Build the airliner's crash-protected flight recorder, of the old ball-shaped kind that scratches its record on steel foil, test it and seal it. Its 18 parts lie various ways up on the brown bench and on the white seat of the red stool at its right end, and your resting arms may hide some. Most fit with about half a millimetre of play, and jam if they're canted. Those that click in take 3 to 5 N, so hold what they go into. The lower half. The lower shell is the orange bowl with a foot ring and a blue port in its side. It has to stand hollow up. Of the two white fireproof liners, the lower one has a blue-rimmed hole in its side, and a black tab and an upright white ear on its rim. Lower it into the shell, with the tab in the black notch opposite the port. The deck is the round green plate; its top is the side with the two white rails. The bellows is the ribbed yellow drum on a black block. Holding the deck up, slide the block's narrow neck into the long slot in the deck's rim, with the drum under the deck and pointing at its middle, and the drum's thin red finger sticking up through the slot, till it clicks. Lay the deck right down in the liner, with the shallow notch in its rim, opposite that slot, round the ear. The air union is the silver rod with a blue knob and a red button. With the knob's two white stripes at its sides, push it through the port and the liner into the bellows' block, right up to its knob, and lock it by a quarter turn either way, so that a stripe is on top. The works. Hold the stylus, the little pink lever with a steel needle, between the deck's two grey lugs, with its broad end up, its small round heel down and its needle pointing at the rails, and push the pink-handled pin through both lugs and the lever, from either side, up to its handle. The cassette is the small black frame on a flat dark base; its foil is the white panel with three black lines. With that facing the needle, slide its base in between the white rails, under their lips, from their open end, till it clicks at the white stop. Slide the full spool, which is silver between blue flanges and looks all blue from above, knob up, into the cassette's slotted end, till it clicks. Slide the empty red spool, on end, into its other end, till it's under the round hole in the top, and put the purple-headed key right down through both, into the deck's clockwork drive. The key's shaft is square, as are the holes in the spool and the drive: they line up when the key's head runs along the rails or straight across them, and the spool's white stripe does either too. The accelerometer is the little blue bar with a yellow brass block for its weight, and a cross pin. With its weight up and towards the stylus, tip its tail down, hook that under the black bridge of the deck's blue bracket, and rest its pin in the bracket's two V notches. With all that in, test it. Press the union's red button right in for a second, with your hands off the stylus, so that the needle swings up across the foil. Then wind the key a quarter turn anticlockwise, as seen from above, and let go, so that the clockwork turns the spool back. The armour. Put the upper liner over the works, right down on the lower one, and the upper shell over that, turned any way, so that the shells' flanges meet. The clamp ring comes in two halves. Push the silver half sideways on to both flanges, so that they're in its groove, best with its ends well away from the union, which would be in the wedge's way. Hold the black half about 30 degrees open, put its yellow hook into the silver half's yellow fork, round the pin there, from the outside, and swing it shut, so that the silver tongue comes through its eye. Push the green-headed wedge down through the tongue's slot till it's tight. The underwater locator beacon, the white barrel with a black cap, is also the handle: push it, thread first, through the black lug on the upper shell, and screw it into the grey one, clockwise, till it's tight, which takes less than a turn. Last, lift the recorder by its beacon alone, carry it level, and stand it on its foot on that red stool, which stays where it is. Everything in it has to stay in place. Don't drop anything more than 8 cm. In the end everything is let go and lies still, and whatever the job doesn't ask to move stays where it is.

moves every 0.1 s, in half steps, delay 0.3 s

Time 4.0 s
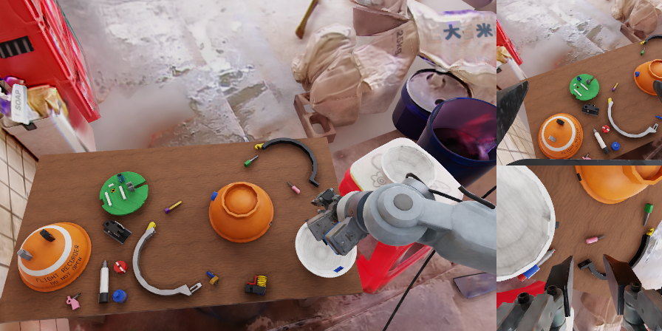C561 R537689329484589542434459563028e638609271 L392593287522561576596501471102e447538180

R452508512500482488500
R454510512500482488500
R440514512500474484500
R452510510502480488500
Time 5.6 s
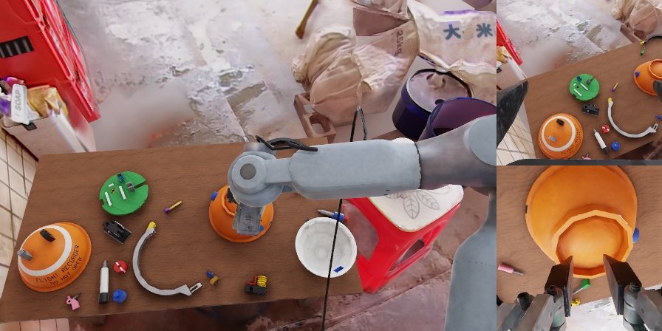C561 R495698336495595531401492508028e587599310 L392593287522561576596501471102e447538180

R473506509499488492500
R483506506499494494500
R484506502499494496500
R486504502499494496500
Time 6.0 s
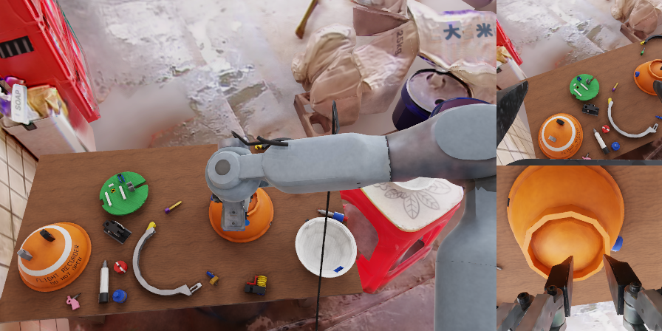C561 R489699338497595531400498498028e578597312 L392593287522561576596501471102e447538180

R486504500500494498500
R488506500500496498500
R488506500499494496500
R486504502499494496500
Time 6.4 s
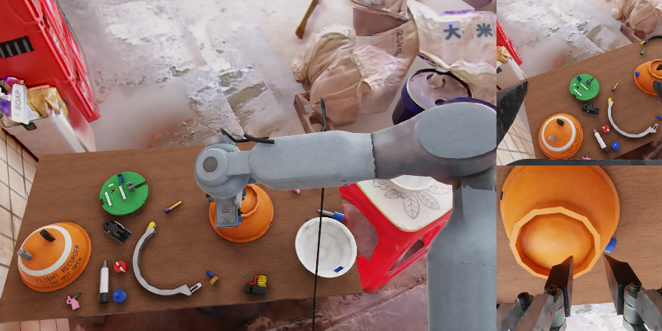C561 R486699338498595530400500494028e573598313 L392593287522561576596501471102e447538180

R490504503
R494504499
R498504498
hold
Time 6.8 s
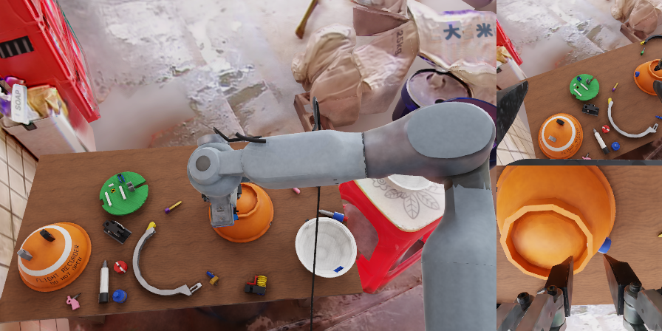C561 R483700339499595530400502491028e570598313 L392593287522561576596501471102e447538180

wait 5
R498518504500498500487
R497532510500498500487
R499532510500498500491
R499526508
